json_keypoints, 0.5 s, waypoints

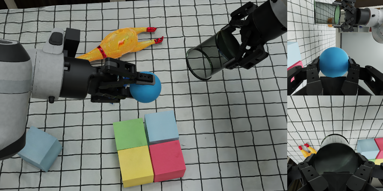R 568 -186 167, 3 57 -82, -100 3 -1, 80. L 441 14 237, -1 -94 -33, -1 -33 94, 49. Camera 112 29 839, 46 -3 -89, -6 -100 0
{"right": {"points": [564.5, -254.6, 265.0, 617.6, -187.6, 167.1, 517.6, -184.4, 166.1]}, "left": {"points": [441.7, 127.7, 276.2, 440.4, 3.0, 269.5, 441.2, 25.7, 204.1]}}

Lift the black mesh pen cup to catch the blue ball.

{"right": {"points": [516.0, -288.9, 263.8, 547.3, -183.2, 207.8, 487.2, -182.5, 207.7]}, "left": {"points": [435.3, 110.6, 316.4, 434.9, -7.2, 289.1, 434.8, 2.7, 261.8]}}
